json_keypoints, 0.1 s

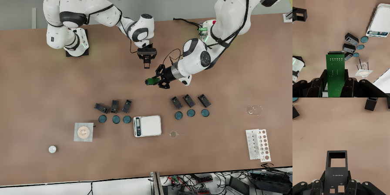R 167 0 86, 53 -3 -85, -8 -100 -1, 41. L 368 31 384, 9 -61 -79, 99 15 0, 35. Camera 584 -39 1525, -11 1 -99, 7 100 0
{"right": {"points": [103.4, 4.0, 188.2, 169.3, 30.8, 86.8, 164.5, -30.3, 86.0]}, "left": {"points": [357.4, 103.5, 478.8, 395.1, 34.6, 384.1, 341.2, 26.6, 384.1]}}

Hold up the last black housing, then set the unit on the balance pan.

{"right": {"points": [138.7, -10.4, 229.6, 181.8, -3.2, 117.3, 178.2, -24.0, 116.6]}, "left": {"points": [357.4, 103.4, 478.8, 378.1, 32.1, 384.1, 358.3, 29.1, 384.1]}}
